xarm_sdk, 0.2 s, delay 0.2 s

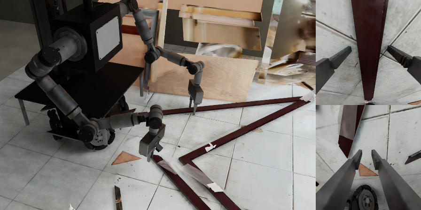R 367 -203 90, -12 6 -99, -18 -98 -4, 22. L 432 364 17, -8 -5 -100, 51 -86 0, 79. Camera 781 -1243 1166, -28 78 -56, 94 34 0
right.set_servo_cartesian([367.3, -203.3, 90.3, -177.8, 7.7, -10.1])
right.set_gripper_position(200)
left.set_servo_cartesian([432.2, 364.3, 17.0, 179.9, 5.2, 30.9])
left.set_gripper_position(731)

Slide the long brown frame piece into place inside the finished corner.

right.set_servo_cartesian([252.0, -193.1, 67.2, -172.4, 25.6, 11.1])
right.set_gripper_position(0)
left.set_servo_cartesian([431.7, 363.8, 15.2, 180.3, 5.0, 30.7])
left.set_gripper_position(278)
